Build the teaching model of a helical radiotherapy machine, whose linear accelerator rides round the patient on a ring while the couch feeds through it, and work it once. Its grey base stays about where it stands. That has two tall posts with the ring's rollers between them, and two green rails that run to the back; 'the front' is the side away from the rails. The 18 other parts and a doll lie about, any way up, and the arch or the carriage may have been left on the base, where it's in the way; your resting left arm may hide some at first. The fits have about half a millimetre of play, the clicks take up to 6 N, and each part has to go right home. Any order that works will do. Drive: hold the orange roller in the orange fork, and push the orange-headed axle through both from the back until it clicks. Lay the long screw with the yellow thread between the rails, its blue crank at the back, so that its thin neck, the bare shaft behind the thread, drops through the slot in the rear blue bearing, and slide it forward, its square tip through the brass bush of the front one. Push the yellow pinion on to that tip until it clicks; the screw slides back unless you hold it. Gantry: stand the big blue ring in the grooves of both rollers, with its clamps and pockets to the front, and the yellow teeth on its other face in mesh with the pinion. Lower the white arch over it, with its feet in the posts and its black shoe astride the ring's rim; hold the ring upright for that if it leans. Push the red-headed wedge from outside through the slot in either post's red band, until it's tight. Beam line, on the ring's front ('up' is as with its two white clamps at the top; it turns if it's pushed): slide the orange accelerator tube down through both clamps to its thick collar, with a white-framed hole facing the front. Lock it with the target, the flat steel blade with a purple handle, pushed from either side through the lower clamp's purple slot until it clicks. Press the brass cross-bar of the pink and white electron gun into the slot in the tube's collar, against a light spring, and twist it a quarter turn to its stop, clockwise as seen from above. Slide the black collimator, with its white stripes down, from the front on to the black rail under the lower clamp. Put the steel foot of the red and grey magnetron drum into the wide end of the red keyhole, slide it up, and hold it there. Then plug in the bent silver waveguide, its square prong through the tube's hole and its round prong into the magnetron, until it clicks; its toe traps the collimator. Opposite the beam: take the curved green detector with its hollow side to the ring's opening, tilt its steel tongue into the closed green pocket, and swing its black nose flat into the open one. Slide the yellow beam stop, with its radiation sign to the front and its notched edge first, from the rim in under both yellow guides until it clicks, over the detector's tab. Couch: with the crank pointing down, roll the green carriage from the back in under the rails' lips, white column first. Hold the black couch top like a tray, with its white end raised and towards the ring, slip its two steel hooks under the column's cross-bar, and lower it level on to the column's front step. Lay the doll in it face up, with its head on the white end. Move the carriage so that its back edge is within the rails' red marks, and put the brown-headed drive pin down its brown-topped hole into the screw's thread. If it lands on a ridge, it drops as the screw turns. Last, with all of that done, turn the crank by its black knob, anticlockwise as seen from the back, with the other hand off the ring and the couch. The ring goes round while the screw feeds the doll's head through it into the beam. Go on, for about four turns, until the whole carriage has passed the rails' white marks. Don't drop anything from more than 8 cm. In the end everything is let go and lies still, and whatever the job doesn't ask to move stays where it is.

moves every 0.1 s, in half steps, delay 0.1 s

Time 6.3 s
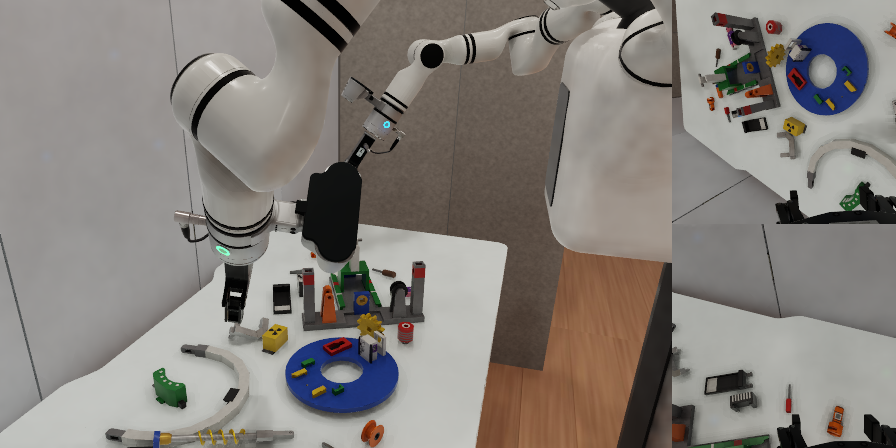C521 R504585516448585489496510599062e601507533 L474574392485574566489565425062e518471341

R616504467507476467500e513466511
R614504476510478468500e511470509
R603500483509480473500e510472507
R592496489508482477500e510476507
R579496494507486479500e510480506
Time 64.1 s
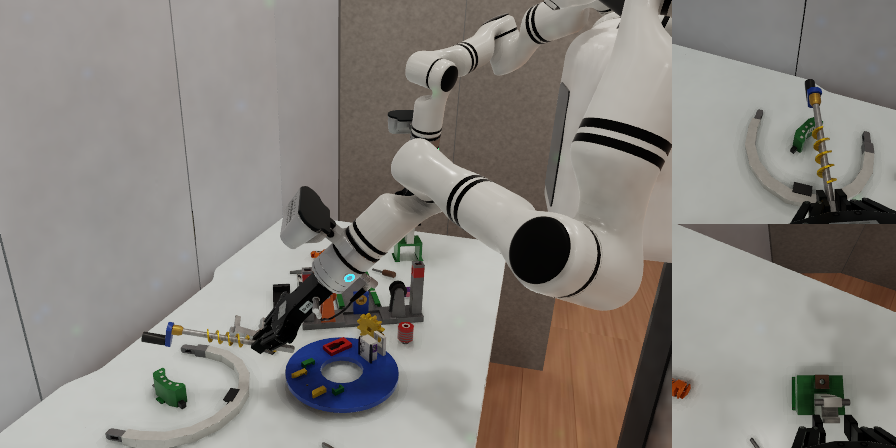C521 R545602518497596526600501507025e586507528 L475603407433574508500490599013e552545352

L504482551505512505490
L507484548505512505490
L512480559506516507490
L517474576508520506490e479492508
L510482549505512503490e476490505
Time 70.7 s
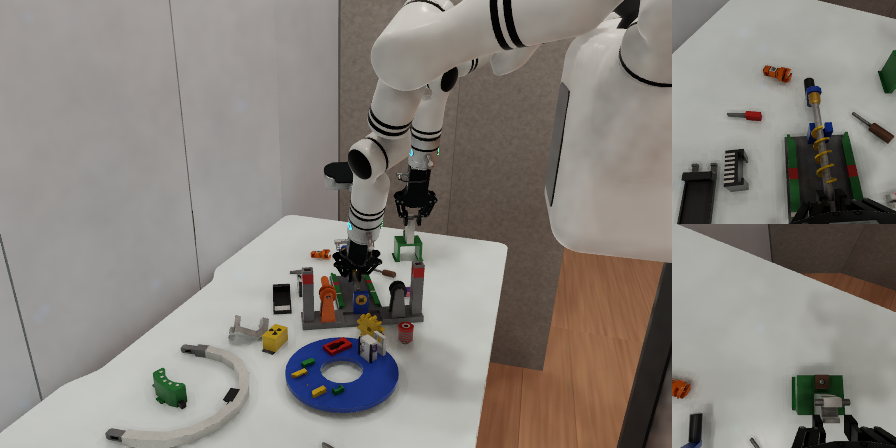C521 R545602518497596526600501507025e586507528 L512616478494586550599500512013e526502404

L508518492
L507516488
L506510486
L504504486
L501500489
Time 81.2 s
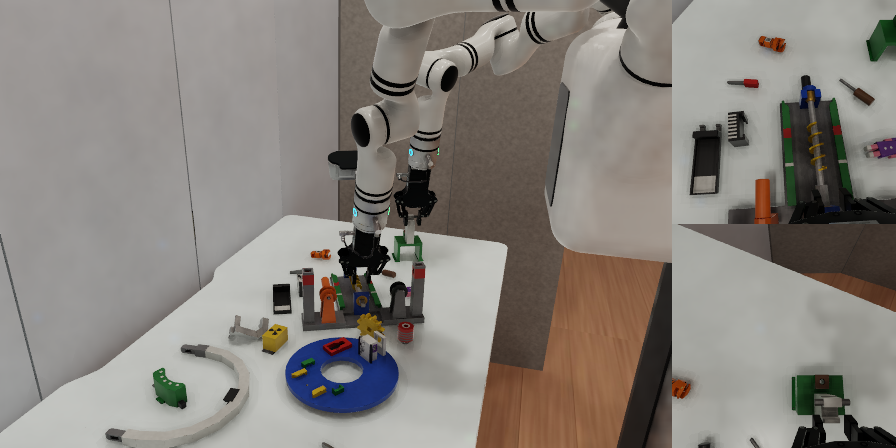C521 R545602518497596526600501507024e586507528 L514609465495592539600502509033e525486405

L434466508512506520529
L435468506510508520510
L433468506510510520500
L429468505510510522500
L430466503511510524500
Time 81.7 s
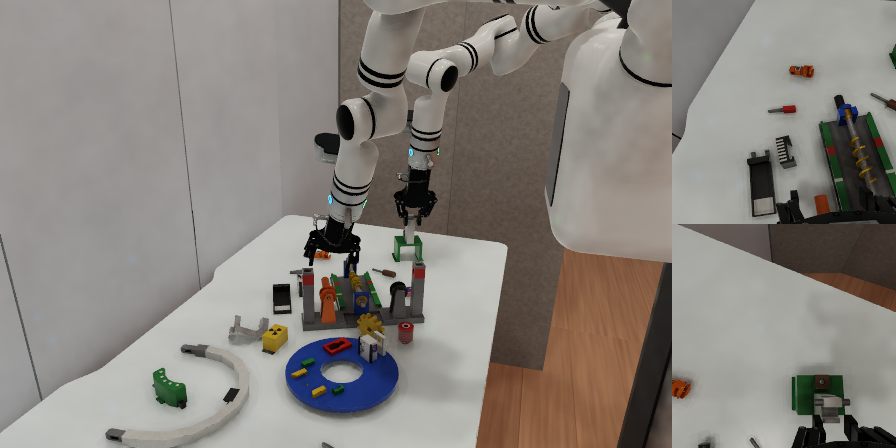C521 R545602518497596526600501507024e586507528 L498601467483587547598518503061e522483401

L433464504509510524500
L441468504508510521500
L437462503509514524500
L425456500511516530500
L425452498511518532500
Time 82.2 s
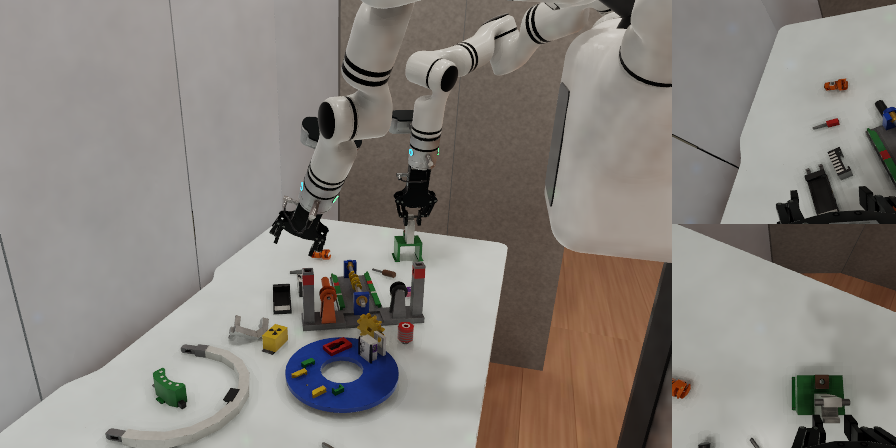C521 R545602518497596526600501507024e586507528 L480591468470576558591542493061e518483395

L432452496511520532500
L440454492511520532500
L445454489509520531500e486504466
L457458487507522531500e489504468
L466456489507524531500
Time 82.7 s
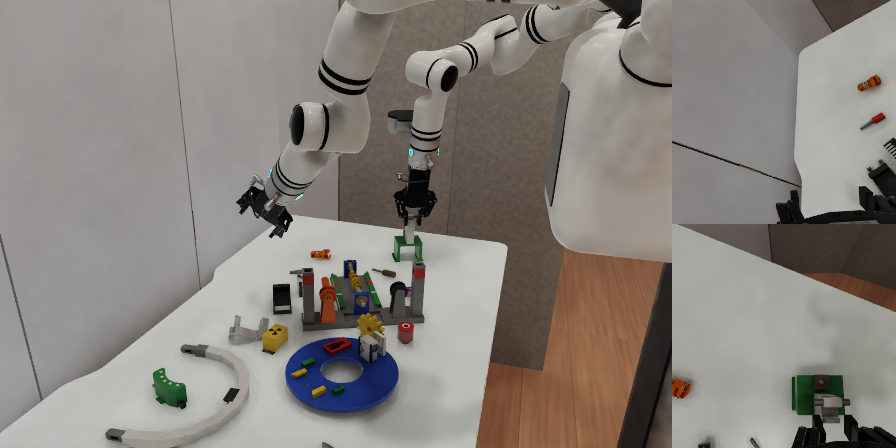C521 R545602518497596526600501507024e586507528 L468580468464562569575564482061e515484386

L477462484508524527500
L482464480506526529500
L491470476504528528500
L501474475503528526500
L511476472503530526500
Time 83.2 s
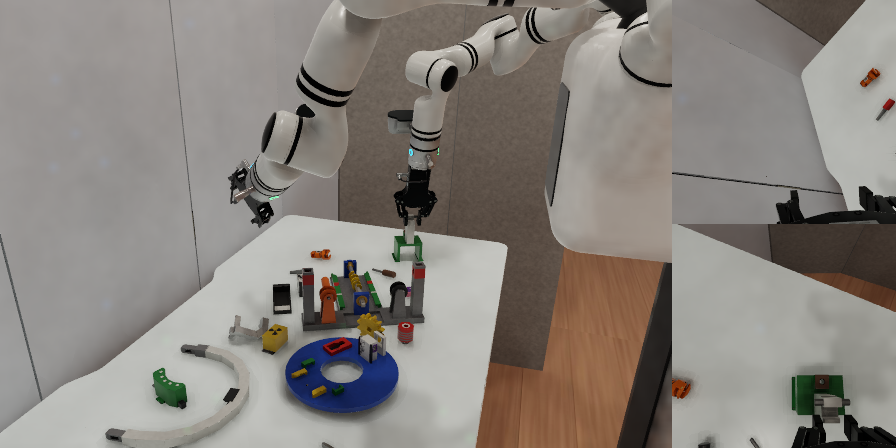C521 R545602518497596526600501507024e586507528 L464570464469548582547583469061e512485377

L520482469503530524500
L531488462502532522500
L539492460502532520500
L547498453501532518500
L552502450502532516500
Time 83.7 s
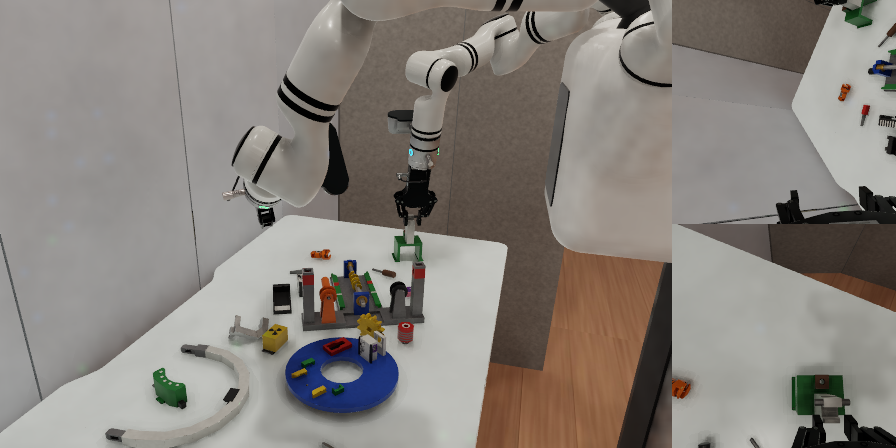C521 R545602518497596526600501507024e586507528 L472567456484542589522590462061e511487371

L533504464500522508500
L534506466500518506500
L547504462500524508500
L553512452498524507500
L549510453499522504500
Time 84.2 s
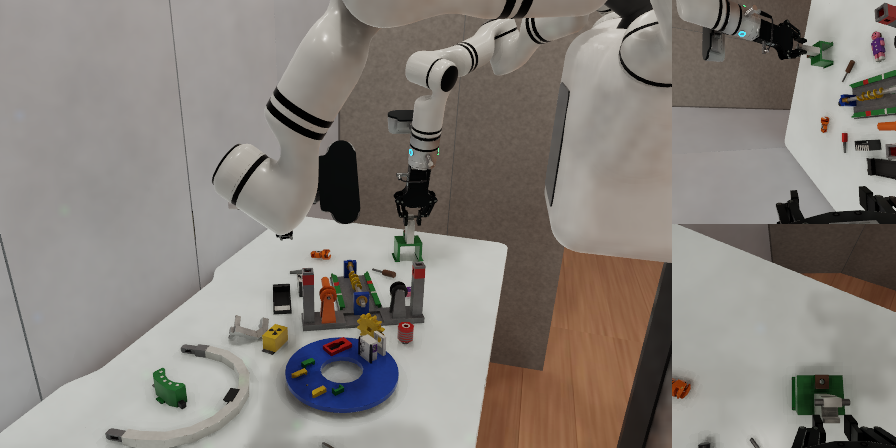C521 R545602518497596526600501507024e586507528 L486569445502541591504591459061e511490366

L552510454501522502500
L555514451499524504500
L536510467499516502500
L536510467500514500500
L544510463500516500500
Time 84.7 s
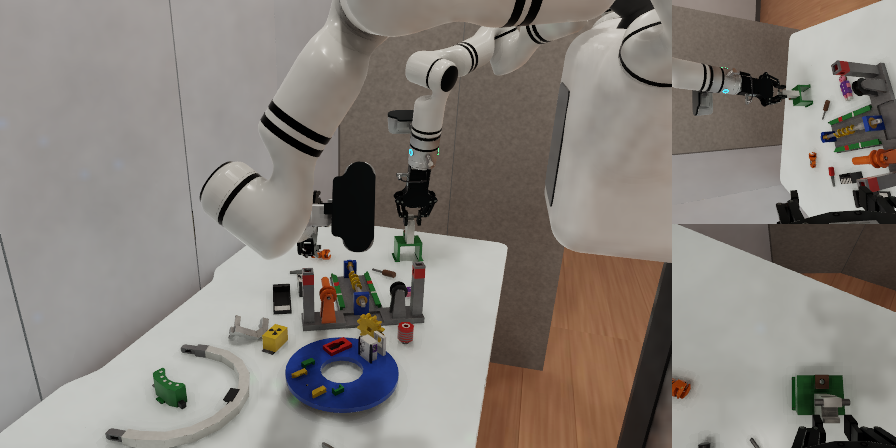C521 R545602518497596526600501507024e586507528 L497570436517541590495591459061e511492362

L547516460498516499500
L530508475500512500500
L526508480500508500500
L526510482499508498500
L526508482499508498500
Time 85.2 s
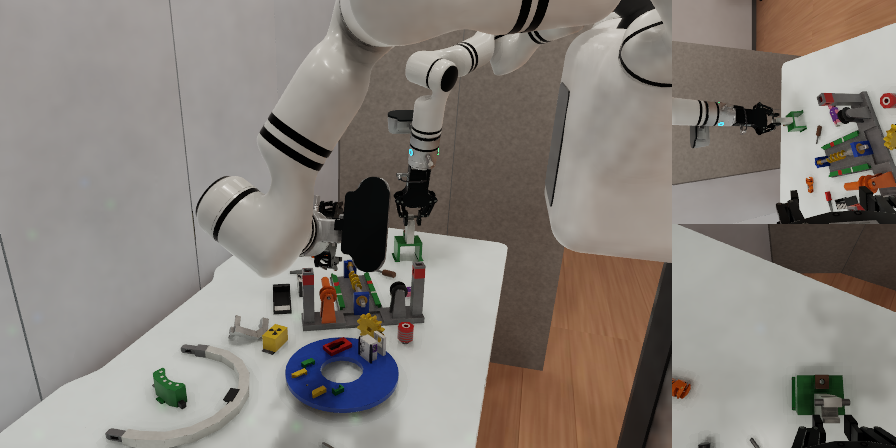C521 R545602518497596526600501507024e586507528 L506573429526542587491591459061e512494360

L519508486499506498500
L518508489499506498500
L514506490
L514506490500504500500
L516506489499504498500
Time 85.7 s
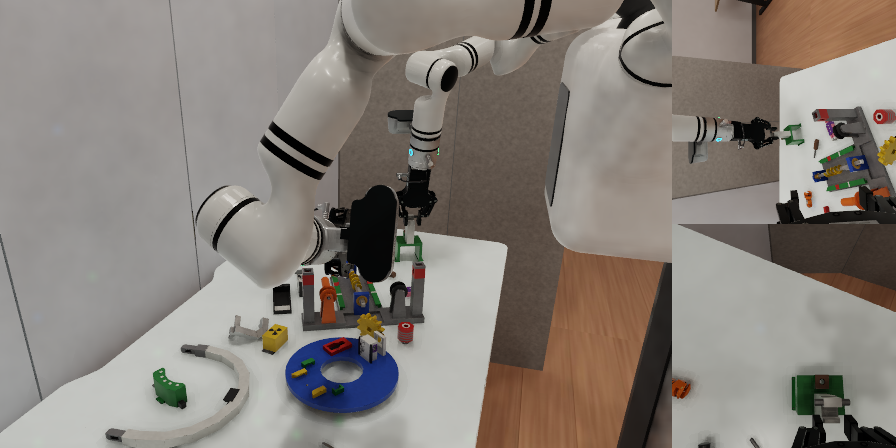C521 R545602518497596526600501507024e586507528 L509574426530541586490591460061e512496359

L514506490499504498500
L509506495
L506504498
L504502499
hold
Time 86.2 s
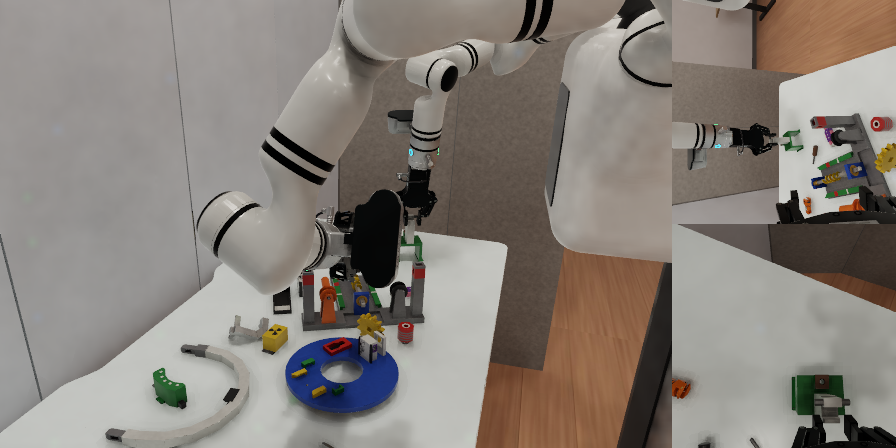C521 R545602518497596526600501507024e586507528 L511575425532541585490591460061e512496359

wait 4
R486478487497506503538
R470454475491510507538
R456454461484512511526
R456470454482516511507
R464482460486516510500
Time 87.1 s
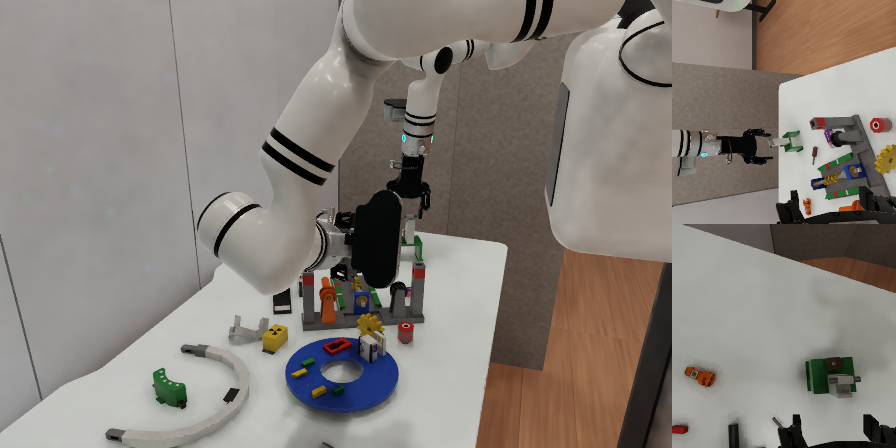C521 R538595511493598517600507497061e584504527 L511575425532541585490591460061e512496359

R464488452484514509500
R463494442482514509500
R465496441484514509500
R470498438483514507500
R468500432481516507500
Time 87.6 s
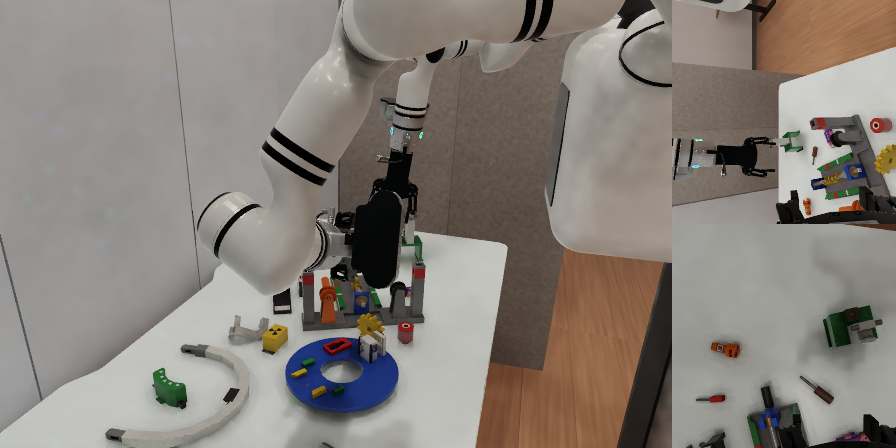C521 R529593499487599505597513482061e581506525 L511575425532541585490591460061e512496359

R468502432481514507500
R472506431481514507500
R476508428481514507500
R478510429481514505500
R482512428481514505500
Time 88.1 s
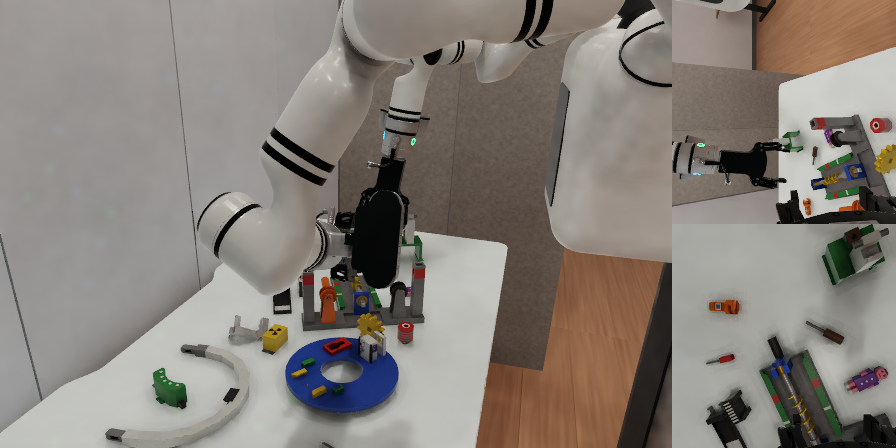C521 R522594482481598491593515466061e579511521 L511575425532541585490591460061e512496359

R483516426481516505500
R486516427480514503500
R490518426478512504500
R492522427478514504500
R498522432480514502500
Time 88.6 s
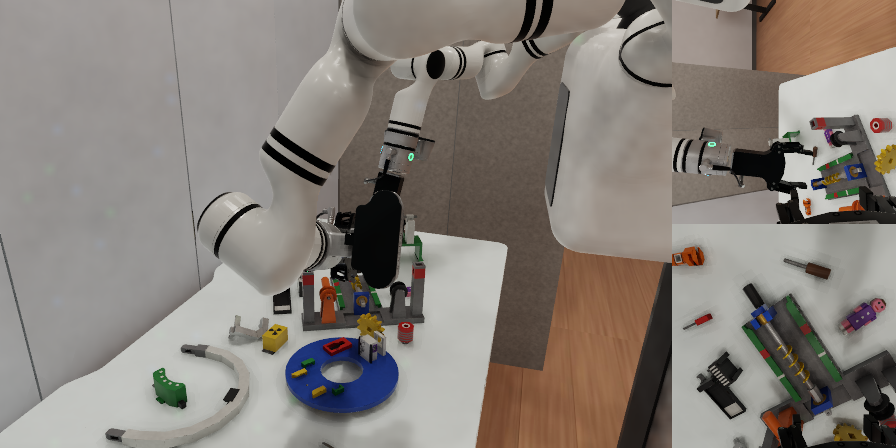C521 R518598465475594478586512451061e580519517 L511575425532541585490591460061e512496359

R503526431480514502500
R507530436478514502500
R510530441480512502500
R505516465488508501500
R507516473492504500500
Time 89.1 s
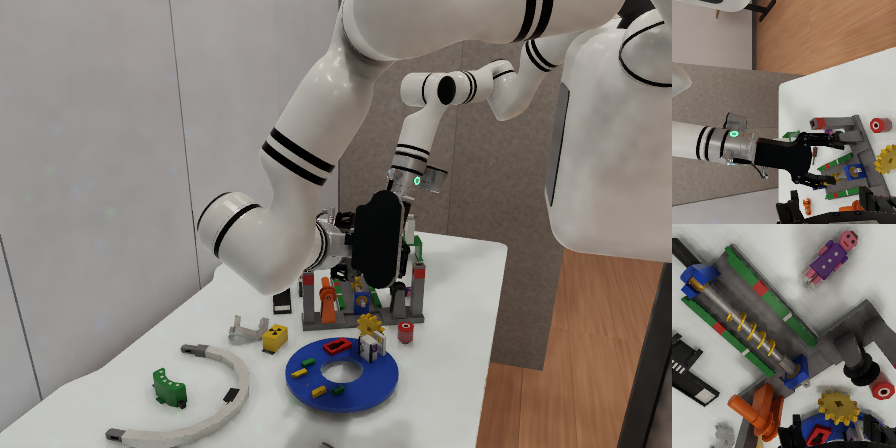C521 R519604451470590467581505441061e584528513 L511575425532541585490591460061e512496359

R506520476490506501500
R509524474489506499500e522530483
R507520479491506498500
R503514482494504500500
R501512489
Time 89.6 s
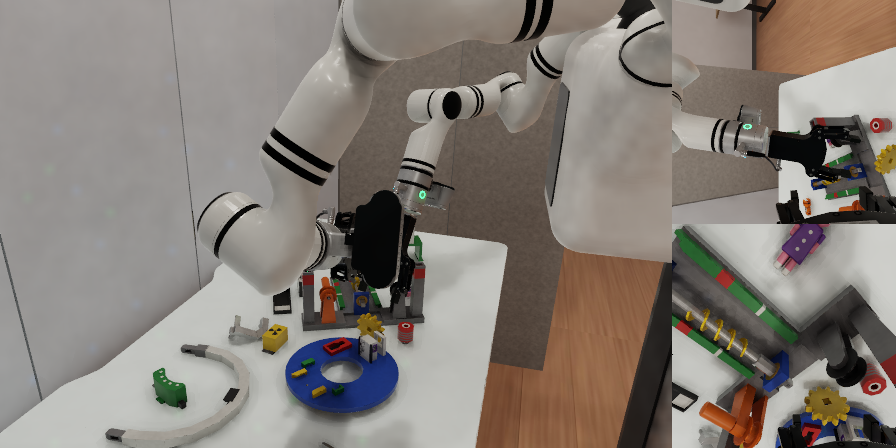C521 R520608446469587462578501438061e588533510 L511575425532541585490591460061e512496359

R502514493
R502514493
R502514491
R500514494
R501508496
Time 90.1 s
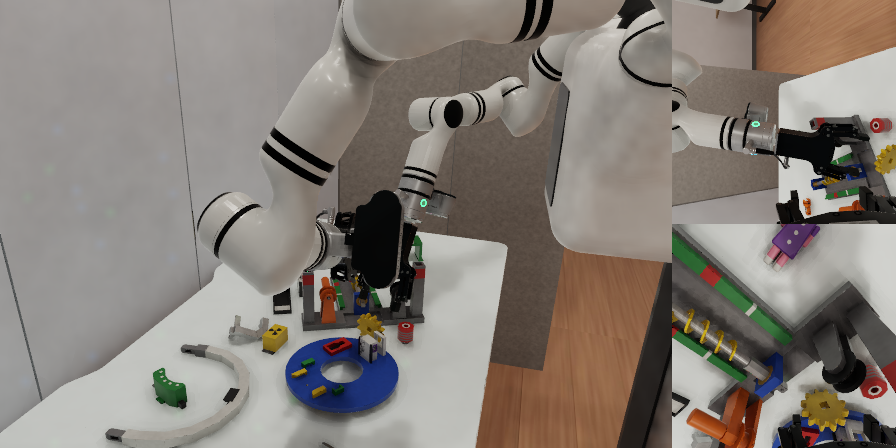C521 R521611445469587461578501437061e589535509 L511575425532541585490591460061e512496359

R499504498
hold
hold
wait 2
R496516493
R489530484
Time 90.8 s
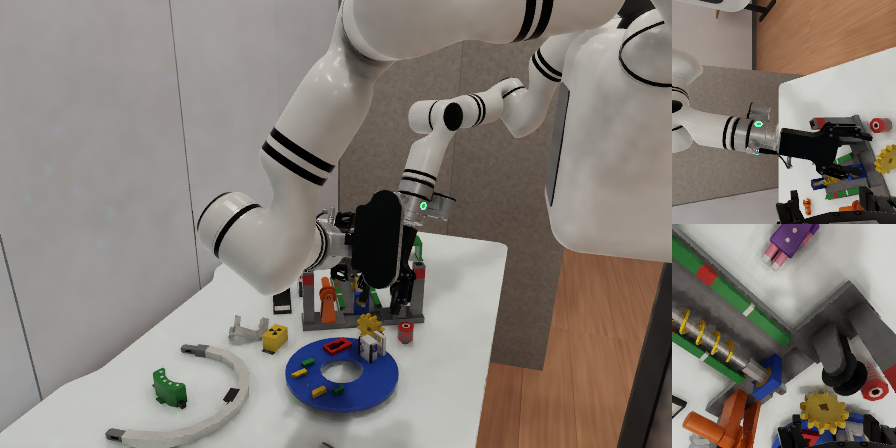C521 R520612444469587461578500437061e589535508 L511575425532541585490591460061e512496359

R488532480
R489526482
R490520488
R493516490
R496508493498500501460
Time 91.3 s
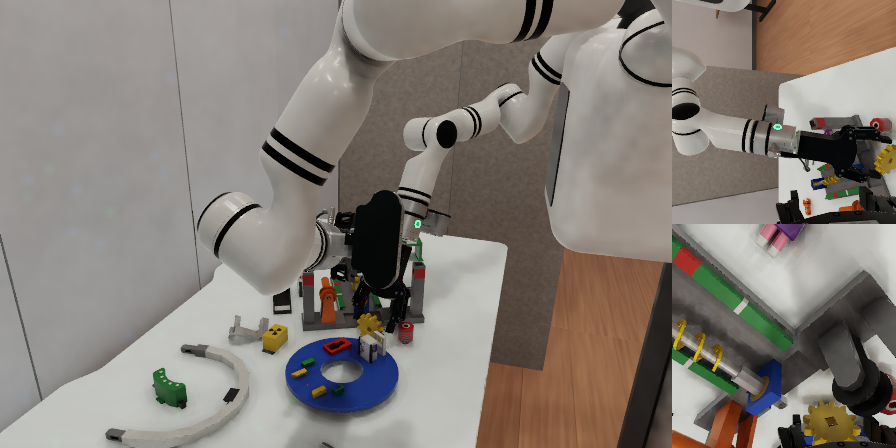C521 R518619441469587462578500437061e587537503 L511575425532541585490591460061e512496359

R499502496498500501460
R500500500500502500460
R500500500500502500460
R502500499500500500460
R502480499
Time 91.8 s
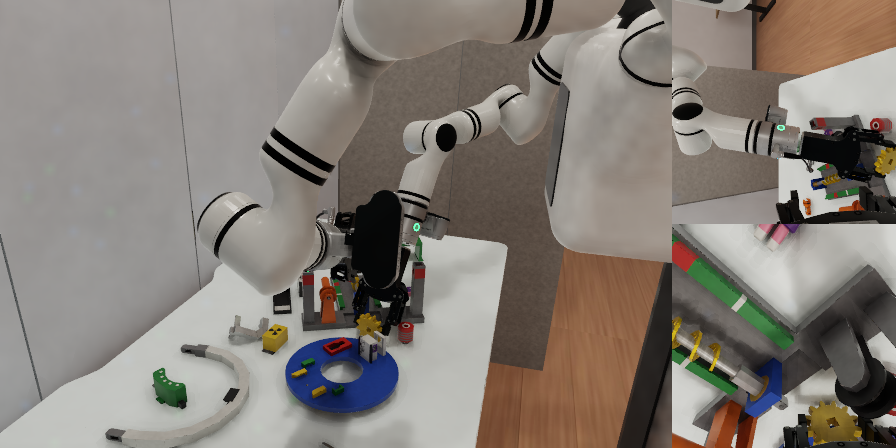C521 R517619441468586461578501437051e587537503 L511575425532541585490591460061e512496359

R502460499
R496438501
R497430503
R497456503
R497486503
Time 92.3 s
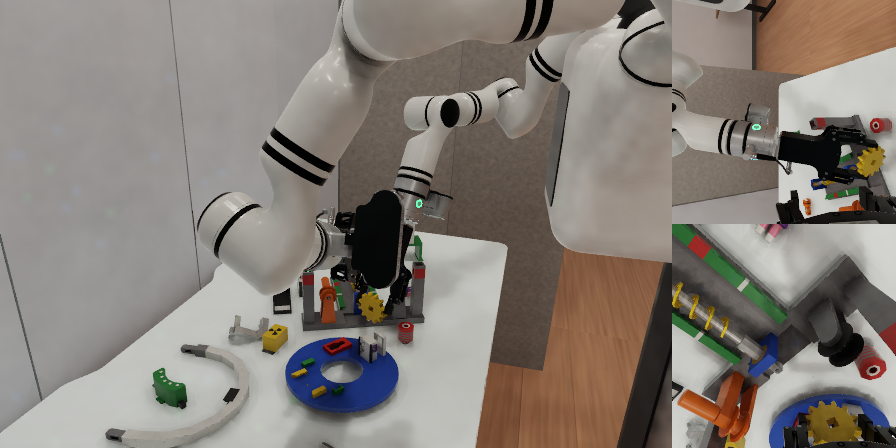C521 R518608440468586461578500437051e585535506 L511575425532541585490591460061e512496359

hold
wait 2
R504474507491506498490
R508448514482510497490
R510448522474514495490
R511460524471516494490
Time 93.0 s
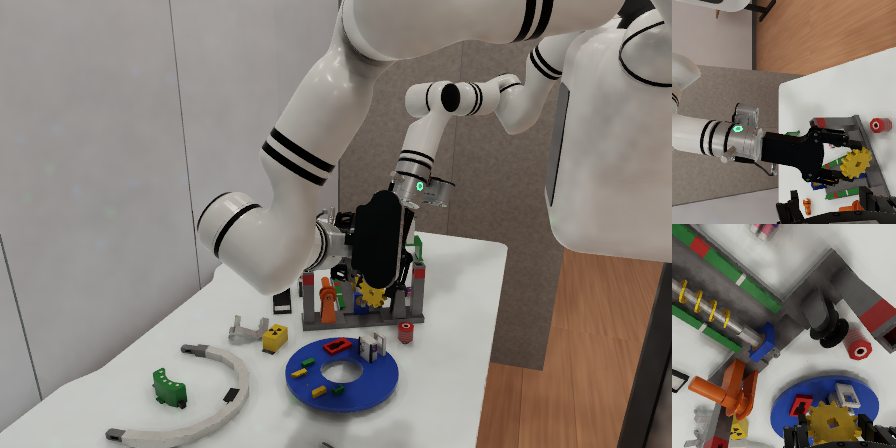C521 R519599442468582453574491434051e589533510 L511575425532541585490591460061e512496359

R510466522469518492490
R510466520467516493490
R508470523466516489490
R509474524467516486490
R510474520467514486490
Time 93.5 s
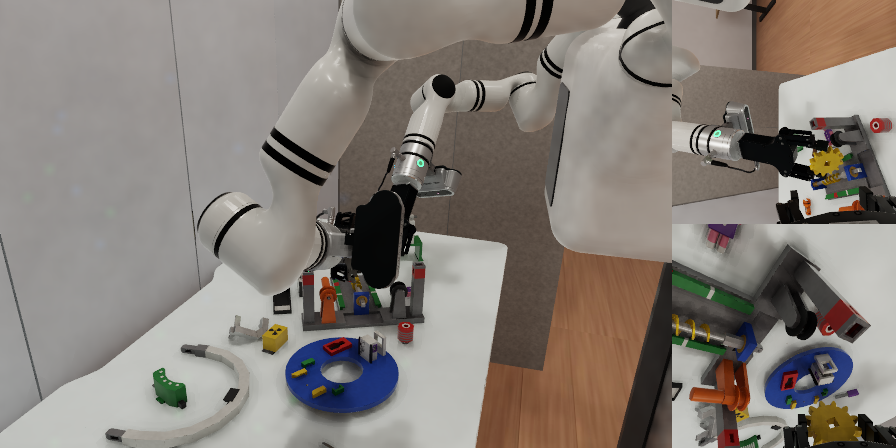C521 R520591446466569436565468431051e598534515 L511575425532541585490591460061e512496359

R512476520467512486490
R509478518467512484490
R509480516466512483490
R507486509467510484490
R505490505468508484490
